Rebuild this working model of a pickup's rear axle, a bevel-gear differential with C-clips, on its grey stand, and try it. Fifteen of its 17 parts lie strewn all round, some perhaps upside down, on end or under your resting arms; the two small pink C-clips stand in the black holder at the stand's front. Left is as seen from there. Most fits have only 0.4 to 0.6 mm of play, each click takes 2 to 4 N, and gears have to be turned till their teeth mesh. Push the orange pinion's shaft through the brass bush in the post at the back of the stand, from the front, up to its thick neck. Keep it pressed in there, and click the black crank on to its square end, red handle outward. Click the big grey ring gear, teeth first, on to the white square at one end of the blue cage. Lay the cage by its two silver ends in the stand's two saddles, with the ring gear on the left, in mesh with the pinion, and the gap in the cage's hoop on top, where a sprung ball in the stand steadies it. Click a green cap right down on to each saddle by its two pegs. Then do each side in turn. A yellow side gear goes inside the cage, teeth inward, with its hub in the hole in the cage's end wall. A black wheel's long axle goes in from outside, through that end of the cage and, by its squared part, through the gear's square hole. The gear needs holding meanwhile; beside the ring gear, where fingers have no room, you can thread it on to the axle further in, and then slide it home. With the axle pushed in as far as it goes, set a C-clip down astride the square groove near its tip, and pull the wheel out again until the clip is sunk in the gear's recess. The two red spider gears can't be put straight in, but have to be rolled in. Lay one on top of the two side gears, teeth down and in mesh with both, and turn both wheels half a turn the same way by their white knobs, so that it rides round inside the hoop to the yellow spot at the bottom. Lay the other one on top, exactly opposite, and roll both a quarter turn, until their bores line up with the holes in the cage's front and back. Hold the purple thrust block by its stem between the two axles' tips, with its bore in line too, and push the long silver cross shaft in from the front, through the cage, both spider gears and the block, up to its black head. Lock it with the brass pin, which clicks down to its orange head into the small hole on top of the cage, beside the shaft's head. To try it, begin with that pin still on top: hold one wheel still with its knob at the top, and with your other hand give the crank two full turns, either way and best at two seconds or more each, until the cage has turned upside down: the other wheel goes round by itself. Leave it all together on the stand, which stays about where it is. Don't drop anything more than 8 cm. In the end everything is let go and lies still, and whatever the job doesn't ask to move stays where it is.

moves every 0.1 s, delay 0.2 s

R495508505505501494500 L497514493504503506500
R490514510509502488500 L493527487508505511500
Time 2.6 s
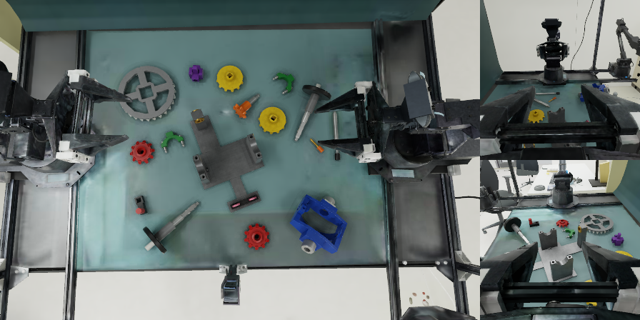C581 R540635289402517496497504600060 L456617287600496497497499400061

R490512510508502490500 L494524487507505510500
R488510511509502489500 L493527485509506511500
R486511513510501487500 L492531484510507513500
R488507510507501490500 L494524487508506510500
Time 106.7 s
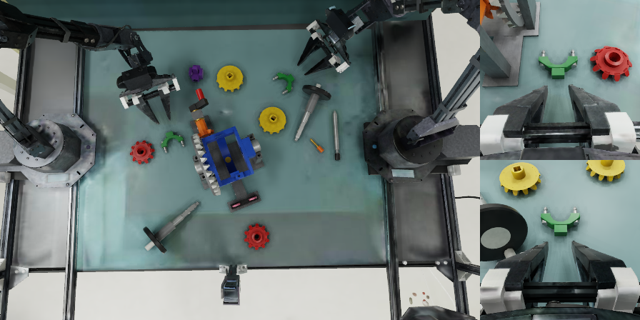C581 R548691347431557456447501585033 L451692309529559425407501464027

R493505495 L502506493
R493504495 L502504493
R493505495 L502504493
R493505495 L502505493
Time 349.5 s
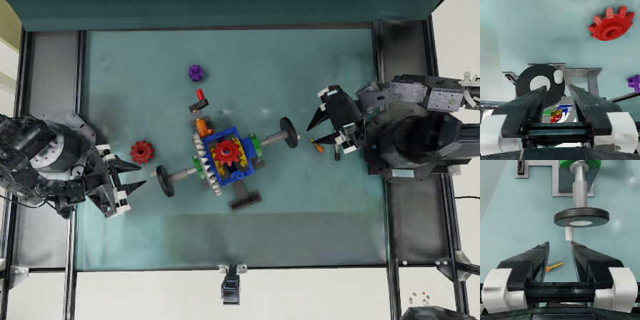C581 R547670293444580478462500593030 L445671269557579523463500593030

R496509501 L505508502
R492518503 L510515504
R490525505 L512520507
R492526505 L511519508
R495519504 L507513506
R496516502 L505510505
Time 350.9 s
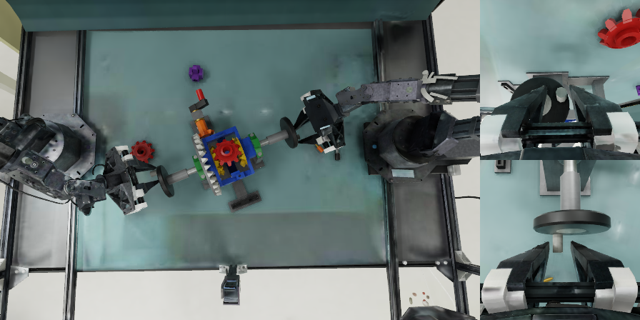C581 R540684296444580478463499593030 L451680270557579522464500593030

R500506495 L499501503
R502503495 L499501503
R502502496 L499500502
R503502497
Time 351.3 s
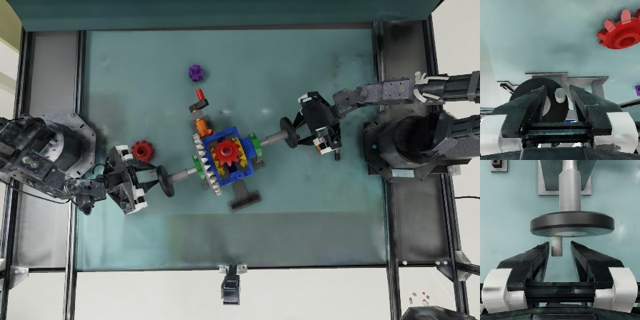C581 R539686296444580478463499593030 L451681271556579523463499593030

R503502497
R503501496
R502501497
R502500498
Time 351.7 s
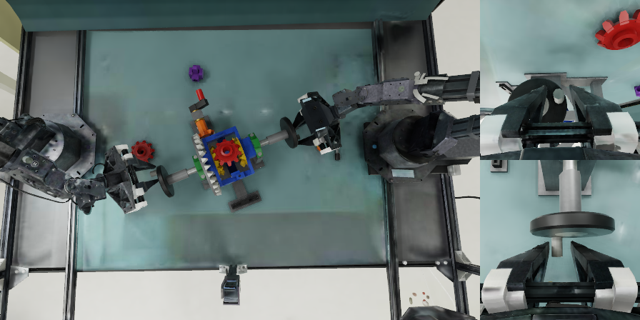C581 R539686295444580478463499593030 L451681271556579523463500593030

R502500499
hold
hold
R500499500500500499480 L500500500500501500495
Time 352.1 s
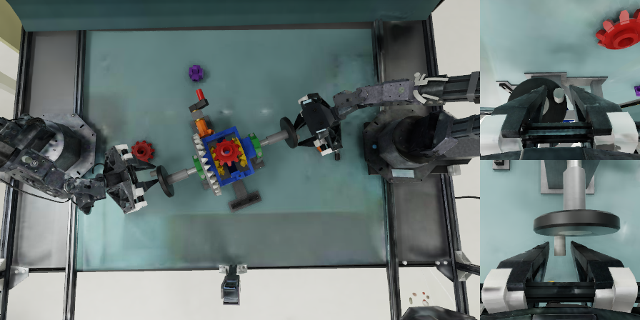C581 R540686295444580478462499593030 L451681271556579523463500593030

R500500500500500499480 L500500500500501500495
R499499500500500500490 L501500500500500500494
R498499500 L501500500500500500494
R498499500 L501500500500500500494
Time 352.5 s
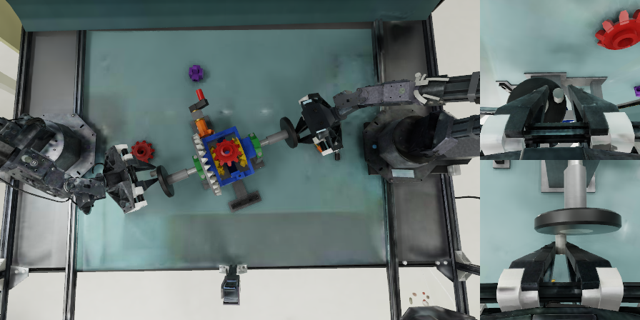C581 R540686295445581478463500593012 L451681271556579522463500593024

R498499500 L500500500500500500494
L500500499500500500494
R498499500 L500500500500500500494
L500500499500501500494
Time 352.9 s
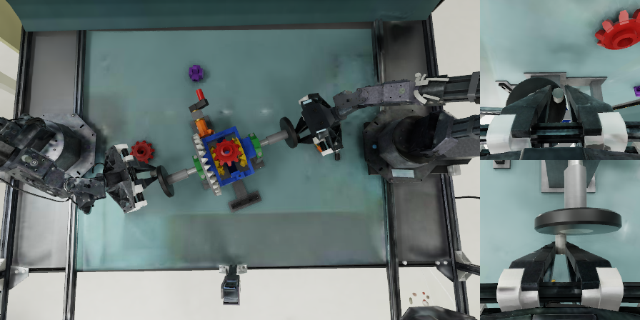C581 R540686295445581478463500593012 L451681271556579523463500593016

hold
hold
hold
hold
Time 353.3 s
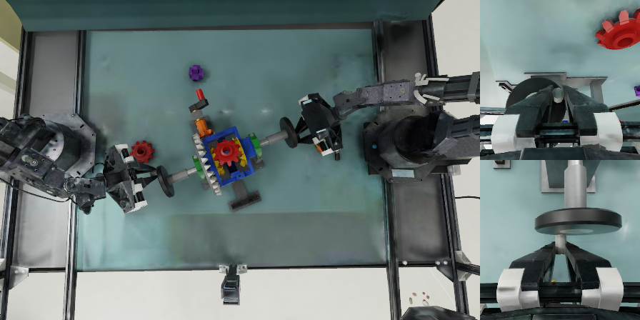C581 R540686295445580478462500593012 L451681271556579522463500593012

hold
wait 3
R501498499 L501503499
R501496496 L501505499
R501494495 L501507498
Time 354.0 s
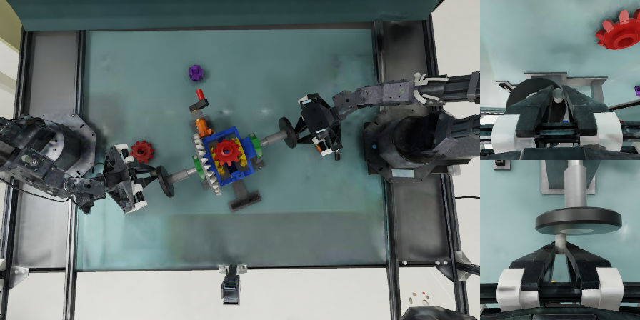C581 R540686294445581478463500593012 L451681271557579522464500593012

R501494495 L501506498
R502493495 L502506497
R502492495 L502507496
R502492495 L501507495
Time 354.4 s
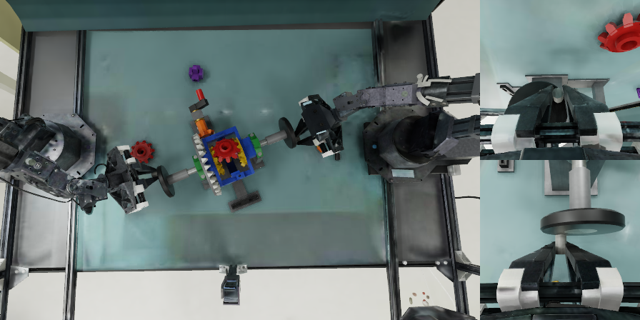C581 R540684293445581477463501593012 L452683270557579522464500593012

R502492495 L502506494
R502492496 L502505492
R501491497 L503505492
R501491498 L503505491
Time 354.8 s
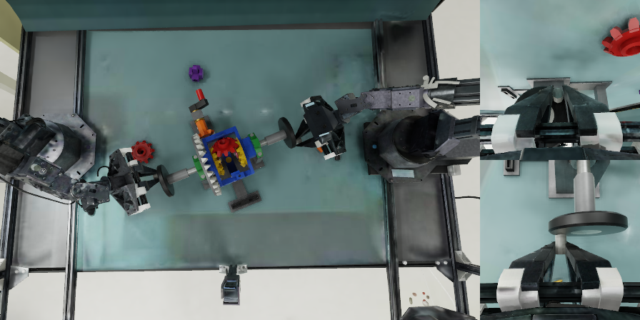C581 R541682291445580477463501593012 L452685269557579522464500593012

R501490498 L503504491
R501491499 L503502491
R500491500 L503502491
R500491500 L504501490
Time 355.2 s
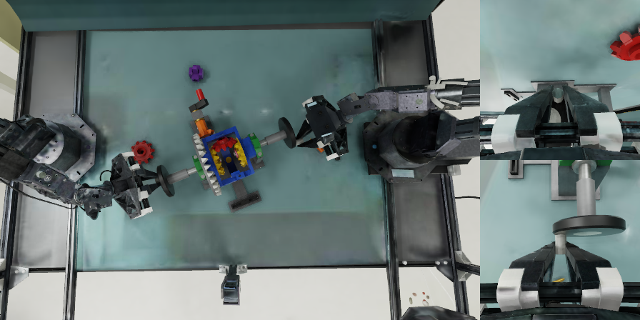C581 R541679291445580477463501593012 L453686267557579522464500593012

R500491500 L504500489
R500491501 L503500490
R499491502 L504499489
R498491503 L504498489
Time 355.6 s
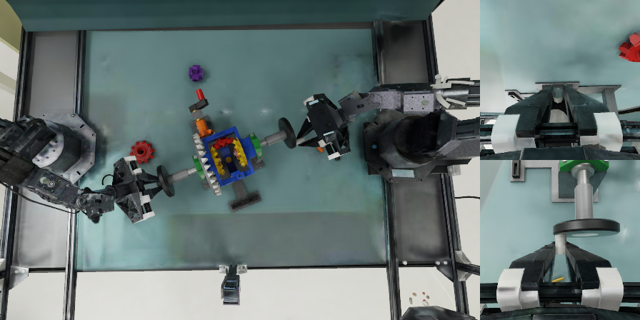C581 R541676291445581477463501593012 L454687264556580522464499593012

R498491505 L504497490
R498491506 L503496490
R498491506 L504495490
R498492507 L504494490
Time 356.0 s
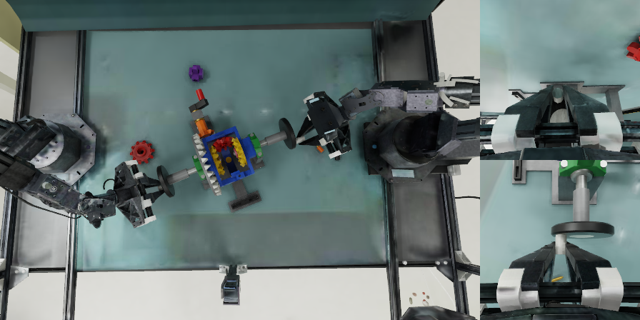C581 R540674291445581477462501592012 L455686262556580522464500593012

R497492507 L504494490
R497493507 L504493490
R497494507 L503492492
R497495508 L503492492
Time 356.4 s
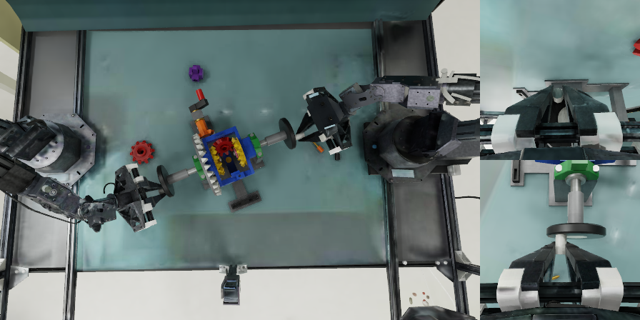C581 R540672293445581477462501592012 L456685260556580522464499593012

R497495509 L503491492
R497497509 L503490492
R496498509 L503488493
R496498510 L503487493
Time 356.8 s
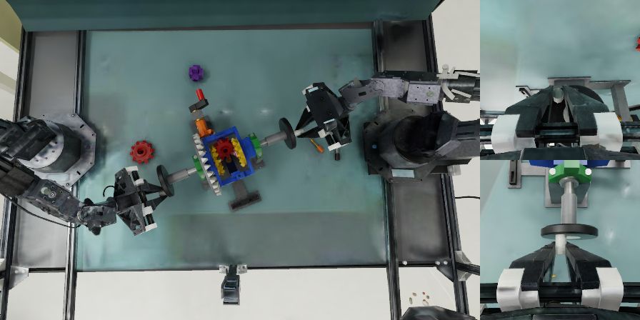C581 R539671295445580477462501592012 L456683258556580523464498593012

R496498510 L502487495
R496499510 L502487496
R497500510 L502487496
R496501510 L502487497
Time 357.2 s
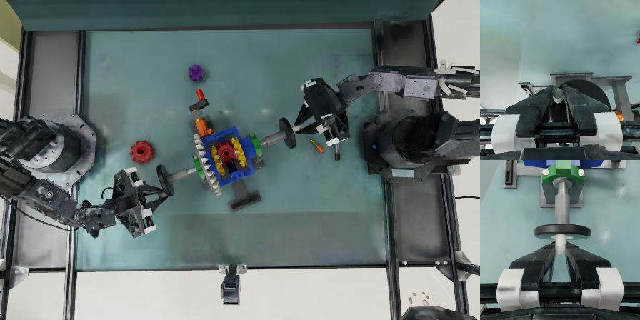C581 R538670298445580477461500592012 L456681257556580523464499593012

R496502510 L501487498
R496502509 L501488499
R498501507 L500491499
R501500505 L499494498
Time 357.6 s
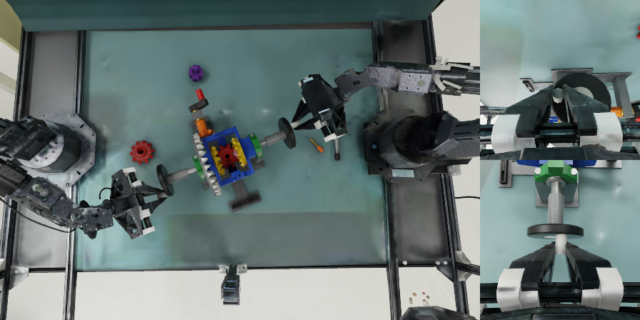C581 R537671300445580477461500592012 L457677257556580522464499593012

R502499504 L498495498
R503500505 L498496497
R502500504 L498497497
R501500504 L498498497
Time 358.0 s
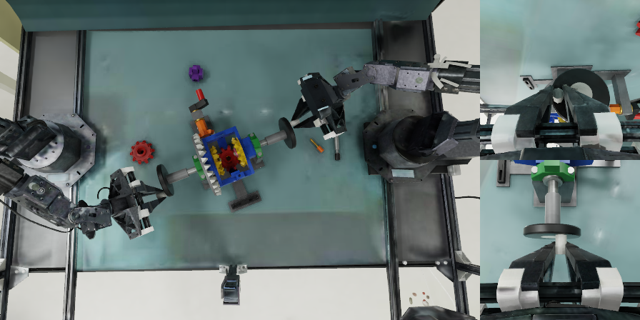C581 R537671301445580476461501592012 L456677257557579522464499593012

R501500504 L498498497
R501499503 L498498497
R502500503 L498498497
R502500503 L498498497
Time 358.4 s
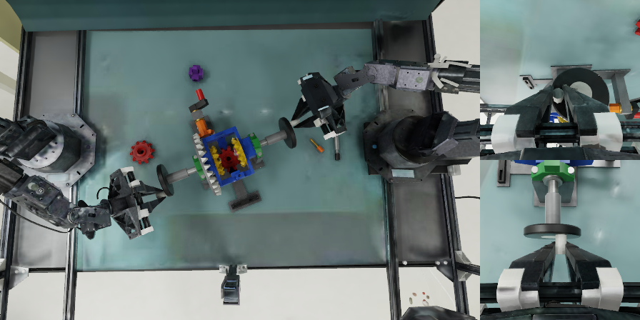C581 R537671301445580476461501592012 L456676257557579523464499593012

R501500503 L498498497
R501500502 L499499497
R501500502 L498500497
R501501501 L499499497
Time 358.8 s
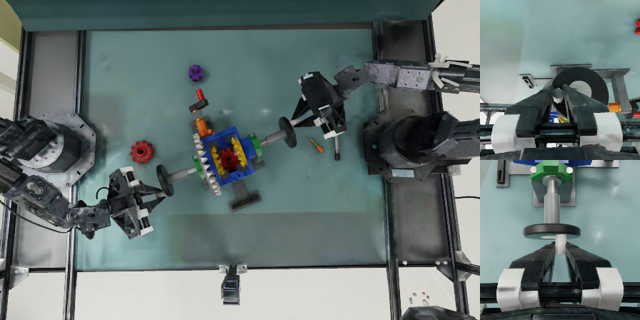C581 R537671301445580477462500592012 L456676257557579523464499593012

L499499497
L499499497
L499499497
R499500500 L500500498
R499500499500499500500 L501501499
L500501500500500500515
L500501500500500500515
L500501500500500500509
R499500498
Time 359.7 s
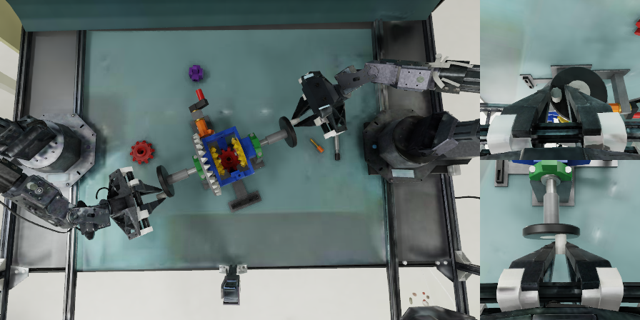C581 R537671302445580477462500593012 L456676257557579522464500593025

R499500498
R499500498
R499500498
R499500498
R499500498
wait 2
L491486497
L482472493
L481465491495497497500
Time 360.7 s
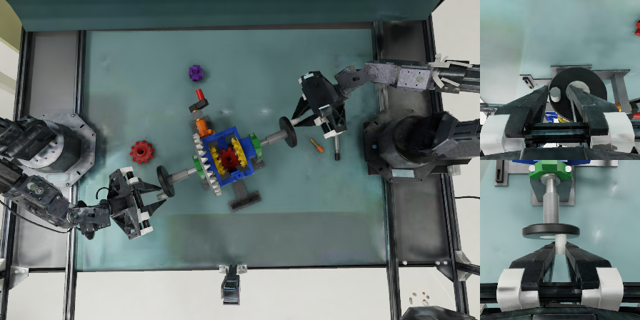C581 R537671302445580477462500592012 L454675257556579523463499593026

L486464492490493495500
L494473497487490495500
L498482499487488496500
L500487500486486496500
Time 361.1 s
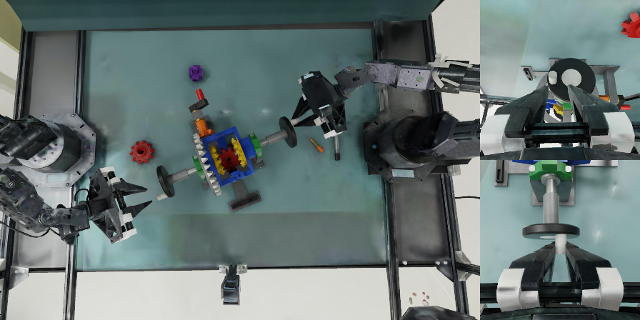C581 R537671301445580477462500592012 L449666256557579521457507590026

L501488502485484496500
L501489504485484496500
L501489504486484496500
L501491505486484497500
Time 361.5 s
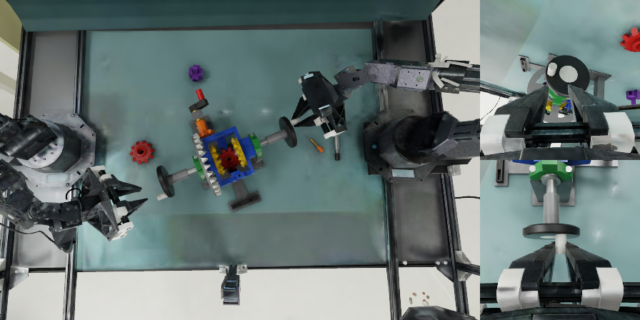C581 R537671301445580477462500592012 L448663257557580519442523579026

L500493505487484498500
L500493505487483498500
L500494505486483497500
L500494505486483497500
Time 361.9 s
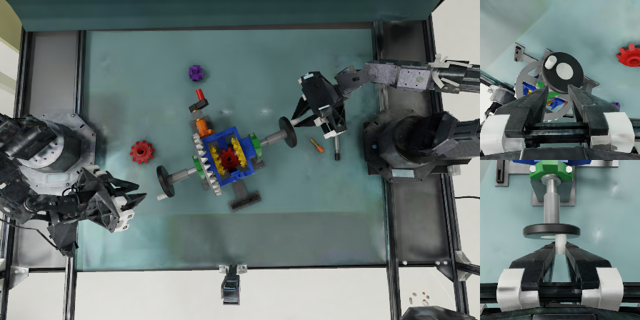C581 R537671301445580477462500592012 L448662259555581517429535562026

L500495506487482498500
L499496506487483498500
L499496505487483498500
L499498506487482499500
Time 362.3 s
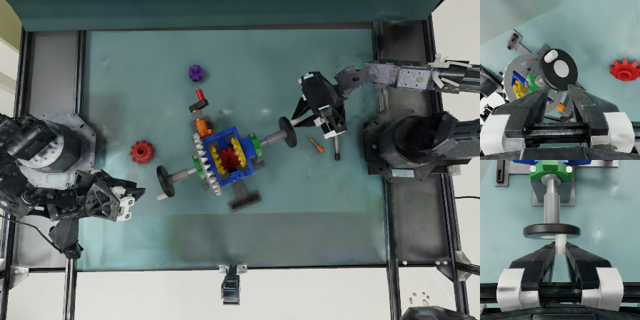C581 R537671301445580477462500592012 L447660261554583516419546536026

L499498506488482499500
L499499506488482499500
L499498506488483499500
L499499506488482499500
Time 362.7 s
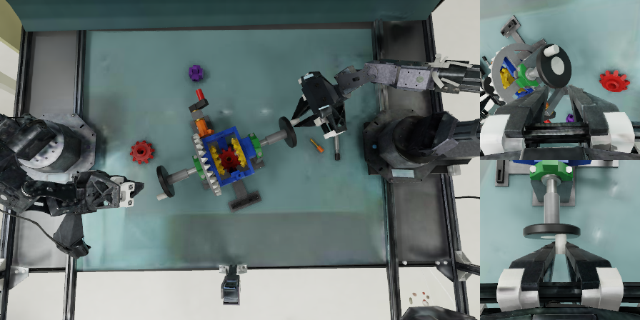C581 R537671301445580477462500592012 L446660263552584515415550514026

L499498506488482499500
L498499506488482499500
L498499506488482499500
L499499506488482499500
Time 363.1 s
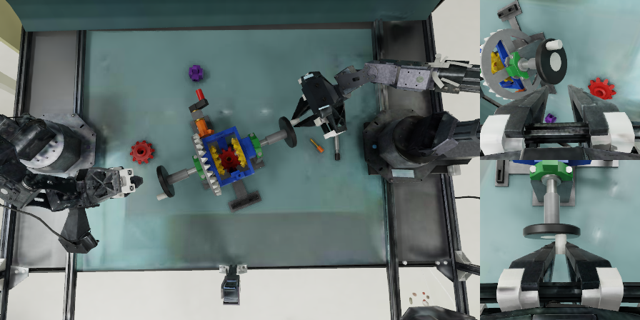C581 R537671301445580477462500592012 L445660266549586514415551485026

L499499506488482499500
L499499506488482499500
L499499506489482498500
L500498506489482498500
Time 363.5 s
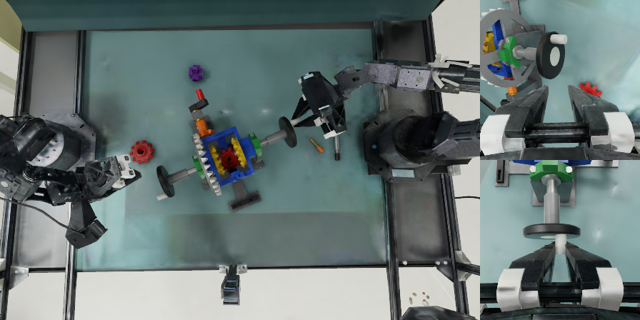C581 R537671301445580477462500592012 L444661268547587513422548460026

L499499504489482499500
L500498505488481499500
L499498505489482499500
L499498506489482499500
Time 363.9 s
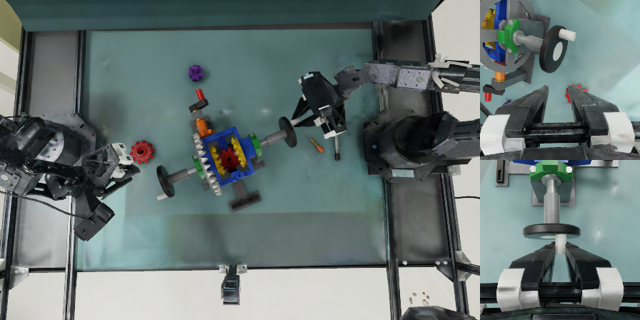C581 R537671301445580477462500592012 L444661269546588512432543440026

L499499506489482499500
L499499506489481499500
L500499506489481499500
L500499503493488499500
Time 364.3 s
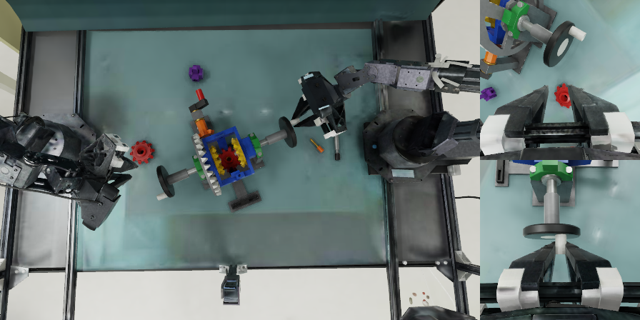C581 R537671301445580477462500592012 L443661271544589511448535422026

L501498502497495499500
L502498500
L502499500
L502499500
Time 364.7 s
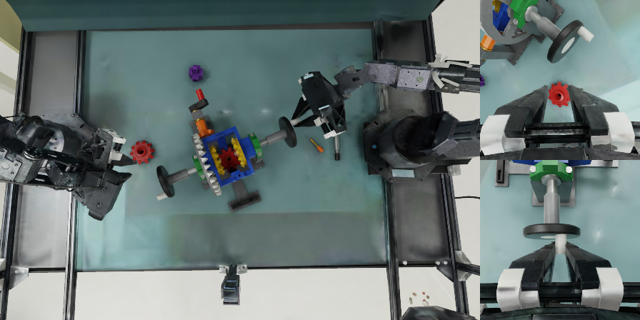C581 R537671301445580477462500592012 L442661272543590510457530415026

L502499500
L502499500
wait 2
L500499502496493500500
L499499503492487499500
L499498505490483499500
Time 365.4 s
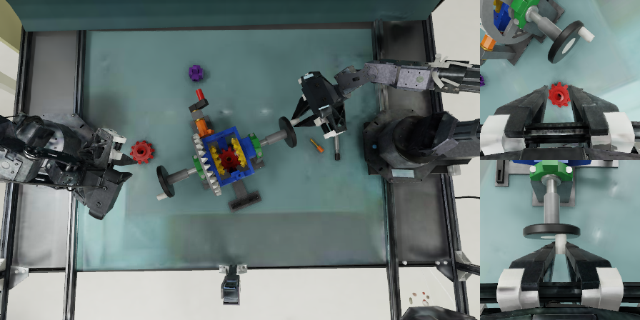C581 R537671301445580477462500592012 L442661272543590510459529414026

L498498505490483499500
L498500505490482499500
L497500505490482499500
L497500505491483499500
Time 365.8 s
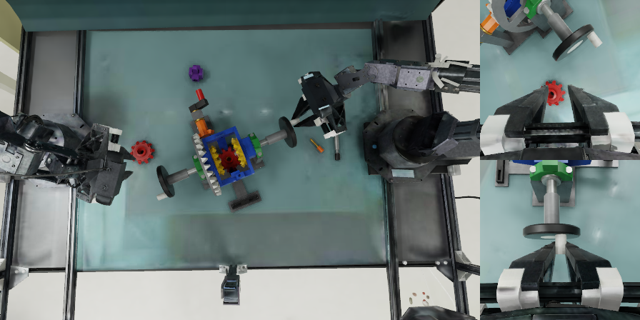C581 R537671301445580477462500592012 L442660274542590508480518404026

L497501506491483500500
L497501506491483500500
L496501506491482500500
L496501506491482500500
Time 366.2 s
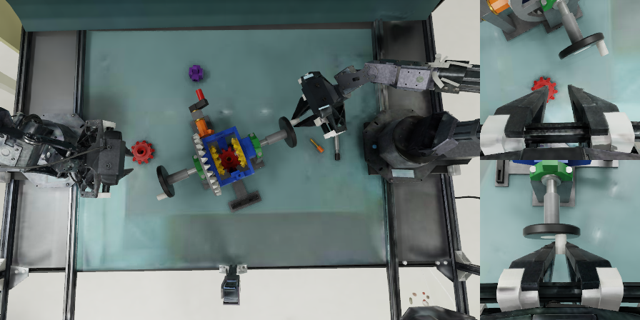C581 R537671301445580477462500592012 L441660276541591506506504400026

L496501506491483500500
L496502506491482500500
L496501505491482500500
L496501505491483500500
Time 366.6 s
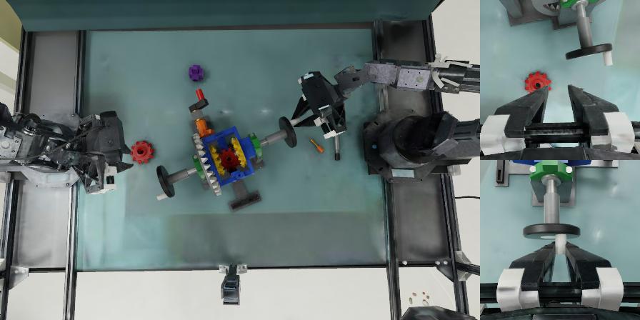C581 R537671301445580477462500592012 L440660278541591505529492405026

L496502506491483500500
L496502506491483500507
L497501505491482500507
L497502505491482500506
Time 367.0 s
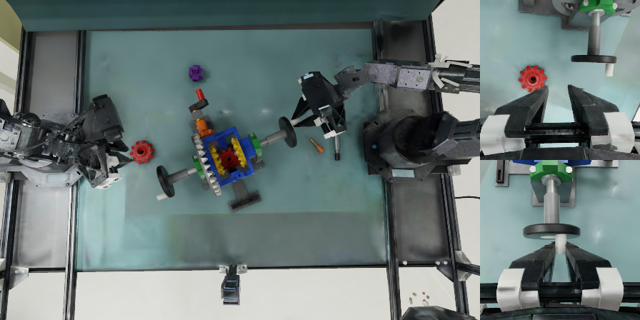C581 R537671301445580477462500592012 L440660279540591503547483413029

L497503505491483500500
L496504506492483501500
L496504506492482501500
L496505505492482502500
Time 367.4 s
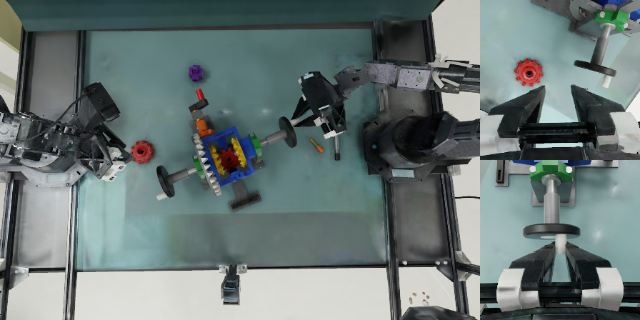C581 R537671301445580477462500592012 L439660281540591502565473429034

L496506505492483502500
L496508506492483503500
L496509506492482504500
L496510505493482504500
